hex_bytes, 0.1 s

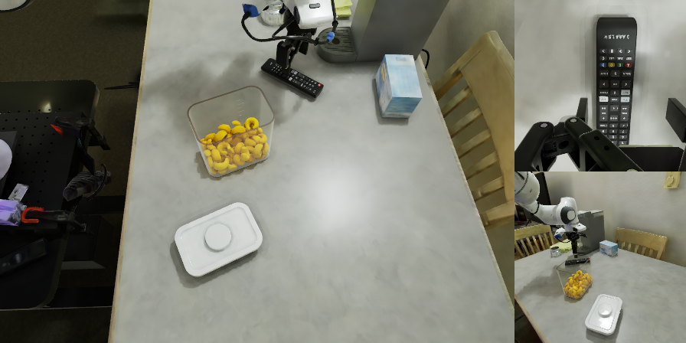R 91 630 623, -2 100 1, 57 0 82, 76. Camera 691, 0 89 45, 100 0 0

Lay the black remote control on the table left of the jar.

8078017FE7F9801804238
